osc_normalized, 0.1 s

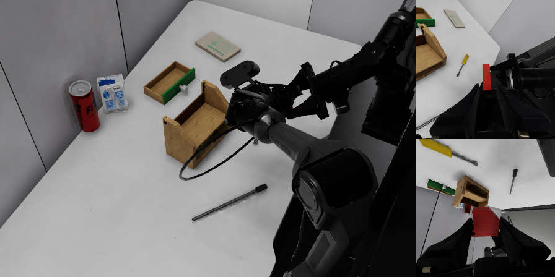R 193 -53 195, 70 43 -57, -59 80 -12, 49. L 207 -9 234, -4 -78 -62, -69 -43 58, 35. Camera -14 731 1023, 30 -57 -77, -89 -46 0

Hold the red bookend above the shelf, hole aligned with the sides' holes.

[0.000, 0.000, 0.000, 0.000, 0.000, 0.000, 0.23, -0.001, -0.021, -0.015, 0.000, 0.000, 0.000, 0.28]
